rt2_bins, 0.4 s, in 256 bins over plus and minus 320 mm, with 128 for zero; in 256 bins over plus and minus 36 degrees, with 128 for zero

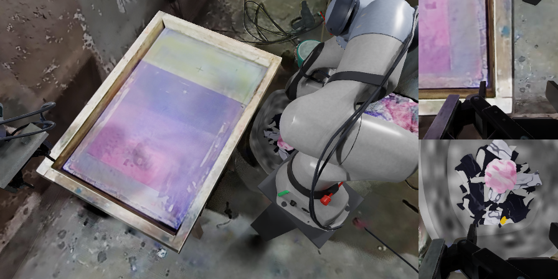R 193 -717 410, 0 0 -100, 87 50 0, 88. L 461 198 875, -20 -7 -98, -32 95 0, 75. Camera 12 37 1624, 28 -26 -92, -68 -73 0

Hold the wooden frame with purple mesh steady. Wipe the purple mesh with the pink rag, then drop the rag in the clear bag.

0 128 128 128 128 128 128 0 128 128 128 128 128 128 38
